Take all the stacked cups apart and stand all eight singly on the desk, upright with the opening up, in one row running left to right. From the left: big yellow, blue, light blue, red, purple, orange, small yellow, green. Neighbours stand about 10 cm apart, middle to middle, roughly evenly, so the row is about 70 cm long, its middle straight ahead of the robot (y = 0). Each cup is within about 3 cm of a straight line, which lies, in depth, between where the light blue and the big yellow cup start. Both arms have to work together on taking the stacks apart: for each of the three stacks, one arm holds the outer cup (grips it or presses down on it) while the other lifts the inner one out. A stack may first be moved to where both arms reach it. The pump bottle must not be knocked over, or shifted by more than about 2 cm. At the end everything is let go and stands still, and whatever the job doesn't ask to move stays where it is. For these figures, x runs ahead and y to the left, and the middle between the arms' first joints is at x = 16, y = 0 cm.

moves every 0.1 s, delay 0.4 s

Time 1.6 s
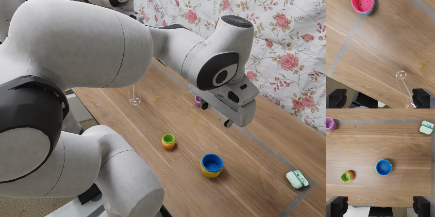C545 R533636382498600499563501423078e444551309 L448658513490594468596500470078e399545442

L499528537483477502500
L498529537483477501500
L498529538483477500500
L498529538483477499500
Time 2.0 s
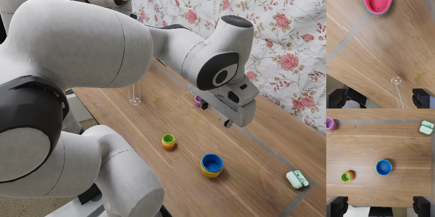C545 R533636382498600499563501423078e444551309 L447664522498589454600499493078e407550455

L498529539483478498500
L498530541483478497500
L498530542484478496500
L498532544484479496500
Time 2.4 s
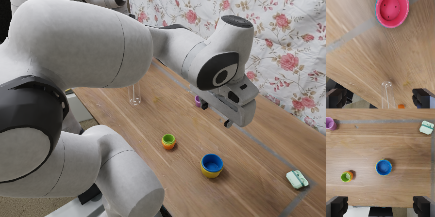C545 R533636382498600499563501423078e444551309 L445671532511582443599498516078e411558469

L498531543485480495500
L500525534488485496500
L501523530490488497500
L502519525491490497500
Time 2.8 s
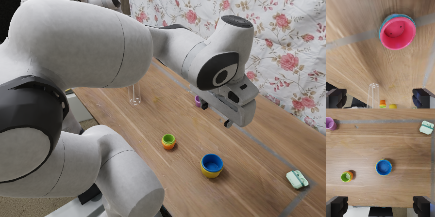C545 R533636382498600499563501423078e444551309 L444678541525574437593498536078e412566480

L503516523492491497500
L503514521492493497500
L502511517493494497500
L502510514494495497500
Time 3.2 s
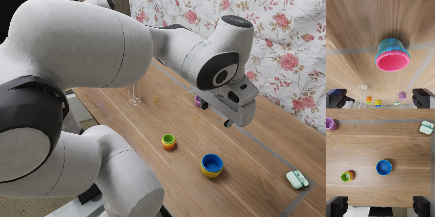C545 R533636382498600499563501423078e444551309 L442686552541566437585498553078e411577491

L502509512494496498500
L502509511495496498500
L502508511495496498500
L502508511495496498500
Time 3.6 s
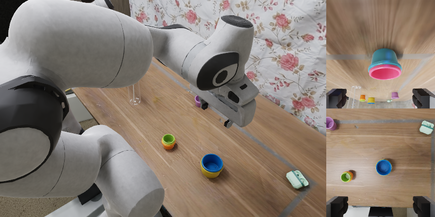C545 R533636382498600499563501423078e444551309 L442689557546562437581499559078e410583495

L502507509495497498500
L502506507495498498500
L502505505496498498500
L502504503496499498500
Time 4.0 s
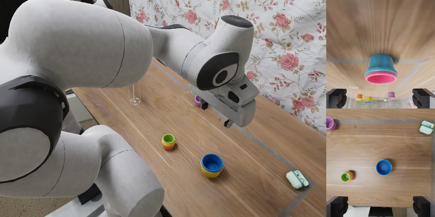C545 R533636382498600499563501423078e444551309 L442691559549561438579499561078e409586497

L502503502496499499500
L503502502496499499500
L502502502497499499500
L502503502497499499500
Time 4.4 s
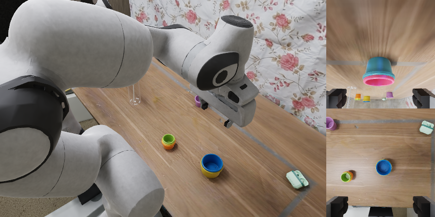C545 R533636382498600499563501423078e444551309 L442692561551560438578499563078e408588499

L501503501
L500502501
hold
hold
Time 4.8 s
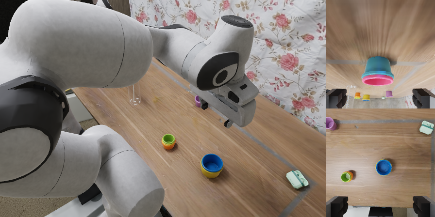C545 R533636382498600499563501423078e444551309 L442692561551558437578500563078e408589499

L501498500
L501498499
hold
hold
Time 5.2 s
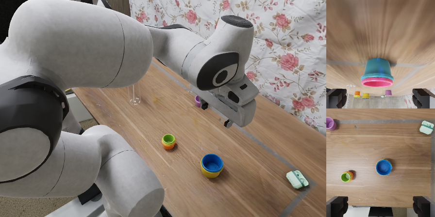C545 R533636382498600499563501423078e444551309 L442693562552557436577501563078e408591500

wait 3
L501508495
L503518491
L507529484
L510540479
L509534483
L509529484503501500500
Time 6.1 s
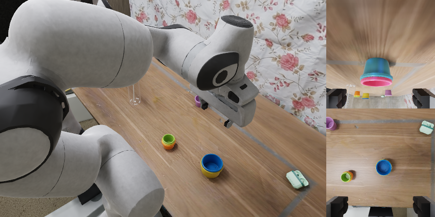C545 R533636382498600499563501423078e444551309 L442693562552557436577500563078e408591500

L509522486504501499500
L508515488504501499500
L507512489504501499500
L505510491504501499500
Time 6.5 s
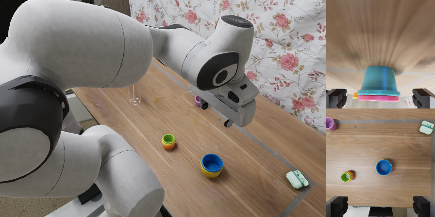C545 R533636382498600499563501423078e444551309 L445701556552555435577503564078e409593501

L504508493504501499500
L502506494504501499500
L501505495504501500500
L501505496505501500500
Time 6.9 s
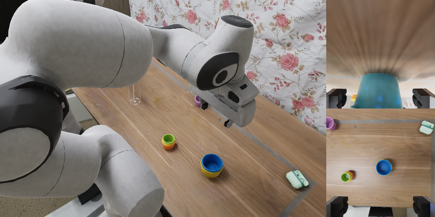C545 R533636382498600499563501423078e444551309 L447704554552555435577503564078e410594501

L501504496505501500500
L500504496504501499500
L500503496504501499500
L499502497504501499495
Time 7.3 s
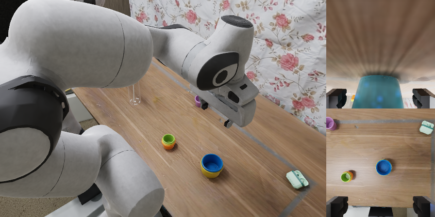C545 R533636382498600499563501423078e444551309 L449705552552555435577503564078e411594500

L499502497504501499495
L499501497503501499494
L499500498502501500494
L500499499502501500494
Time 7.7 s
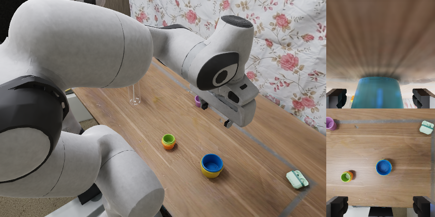C545 R533636382498600499563501423078e444551309 L449706552552555435577503564078e411594500

L499499500501500500494
L499499500500500501495
L499500500500500501494
L499501500500500501494
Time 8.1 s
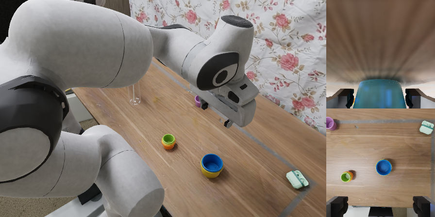C545 R533636382498600499563501423078e444551309 L449706551552556436577500563061e411593500

L499501501500500500495
L500501501500500500495
L500498501500500500507
L500495501
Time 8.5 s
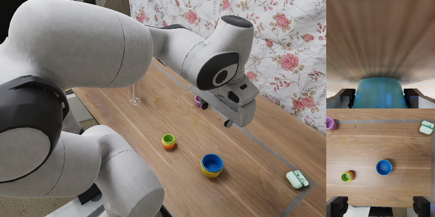C545 R533636382498600499563501423078e444551309 L449706551552557437577500563057e412592499

L500490501
L500485500
L500480499
L500476498
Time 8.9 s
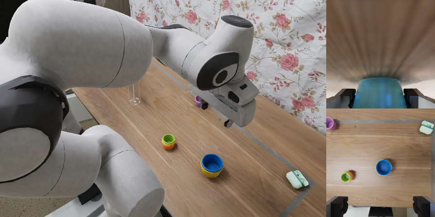C545 R533636382498600499563501423078e444551309 L449706551552557437577500563057e412592499

L500480497
L499486496
L499492496497500501500
L499496496496500501500
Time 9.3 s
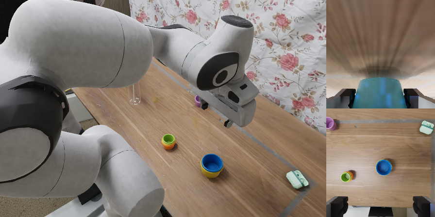C545 R533636382498600499563501423078e444551309 L449704552552558437577499563057e412590499

L499497496496500501500
L499497497496500501500
L499497498497500501500
L499498500
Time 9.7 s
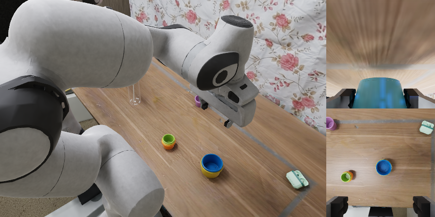C545 R533636382498600499563501423078e444551309 L449699552553559438577497563057e411587497

hold
hold
hold
L500499502
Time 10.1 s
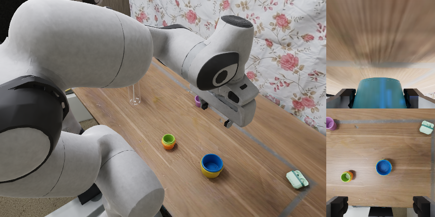C545 R533636382498600499563501423078e444551309 L449699551553557437577499564057e411587497

L500500502
hold
hold
hold
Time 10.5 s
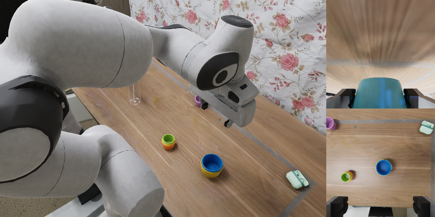C545 R533636382498600499563501423078e444551309 L449699551552557437577500564057e411587497

hold
R498504508500498500500 L506501493
R495509516500496500500 L512501486
R492515529500492500500 L522501474500502500500
R490522539500490500500 L529500465
R491524538500490501500 L529499464
R491526539500489501500 L530498462502501501500
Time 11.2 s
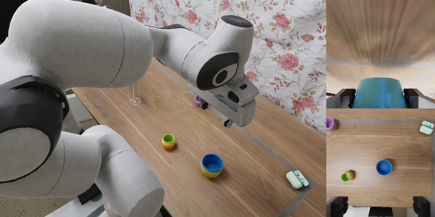C545 R533636382499600499564501423078e445551309 L449698551552557436577500563057e412587497

R492526539500488502500 L530497461
R492525541500487502500 L530497460503500500500
R493525543500485502500 L531497459
R493524544500484502500 L531498458503500500500
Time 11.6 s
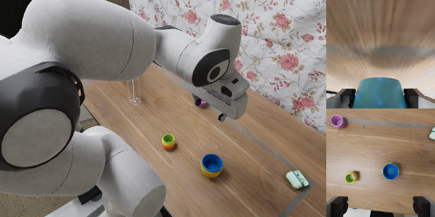C545 R530640391500600500570500429078e449549311 L456699543549556433580501560057e414585495

R494524543500484502500 L530498458
R494525543500484502500 L530498457502500500500
R494525543500484502500 L530498457502500500500
R494525542500484502500 L530498458503500500500
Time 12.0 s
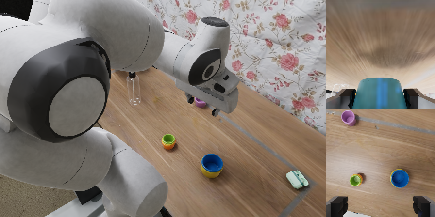C545 R526646401500600499579499438078e456546317 L465699533547556431582501557057e418581491

R493524542500484502500 L530498458503500500500
R493524542500483502500 L530498458503500501500
R494524541500483501500 L528498459503500501500
R494525541500483501500 L528499459503500501500
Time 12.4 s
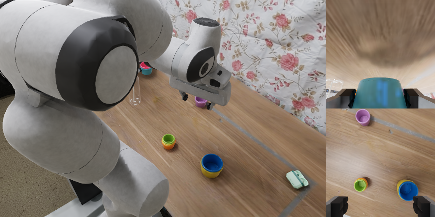C545 R524652411501600499587499451078e463544326 L475698522545555430584501554057e422578487

R494525541500483501500 L528499459
R494525540499483501500 L528499459502500501500
R494525542499482501500 L528501459
R495526543499481500500 L528503459503500501500
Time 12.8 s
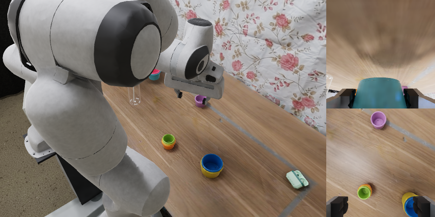C545 R521657422500600500594500465078e470544334 L485698510542555428586501551057e425575482

R496525541500482500500 L524505464503499501500
R495527543500481500500 L519510470503499501500
R494528545500480500500 L515514475502498500500
R496525540500483500500 L509514483502497500500
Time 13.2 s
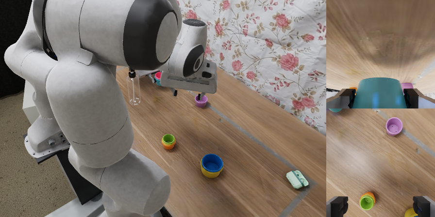C545 R517662432499600499598500480078e475545344 L494698499540555427587501548057e429574479

R495527542500482500500 L505518489502497500500
R494528544500482500500 L501520494502497500500
R495525540500483500500 L500520496502498500500
R494527543500483500500 L500519497502498500500
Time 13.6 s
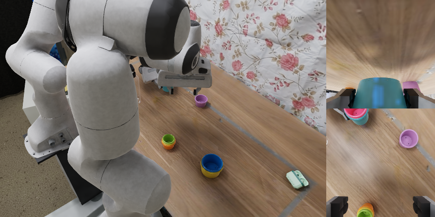C545 R515667442499600500600501497078e480547353 L501699490539556426588501547057e432574476

R493528545500482500500 L502517498503498499500
R494526543500484499500 L503515498503498499500
R493528545501484500500 L503513499503499498500
R493529547501483500500 L503511499503499498500
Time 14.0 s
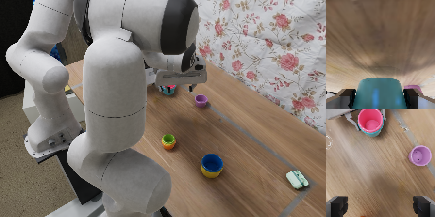C545 R512672451499600499599501511078e484551361 L502701488539556427588502548057e433575476

R493528546501484500500 L503510499503499498500
R494527544500486500500 L503509499503499498500
R494526541500488500500 L503509499503499498500
R496523536500489500500 L503509499503499498500
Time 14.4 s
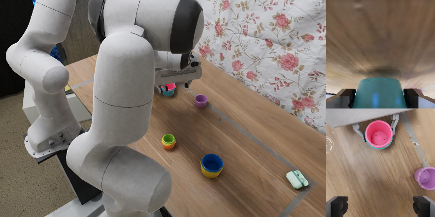C545 R509678463500600499596500527078e488557371 L501704488538556427588503548057e434576477

R497520531500490500500 L503508499
R498516525499492500500 L501506498
R499513521499493500500 L500503499
R499511517499494500500
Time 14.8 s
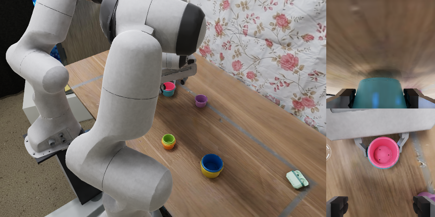C545 R506684473500600500592500538078e490563380 L501704488539557427587502548057e434576477

R499510515499495499500
R499510514499495499500
R498510514499495499500
R499510514498495500500
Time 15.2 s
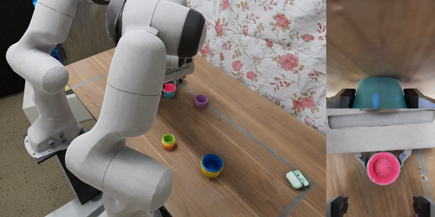C545 R505688479499600501590500544078e492567385 L502706488540557428587500549057e435577477

R500509511498496500500
R501508509499497500500
R501507506
R501506505
